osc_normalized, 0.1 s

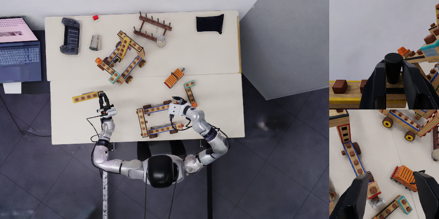R 325 -72 302, 43 57 -70, 90 -30 31, 51. L 400 289 234, 95 5 30, 22 -81 -55, 17. Camera 240 -24 1505, 5 -1 -100, -9 -100 0

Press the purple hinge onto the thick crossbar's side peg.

[0.010, 0.028, 0.087, 0.185, -0.064, -0.038, -0.23, -0.004, -0.096, 0.077, 0.191, -0.041, -0.067, 1.00]
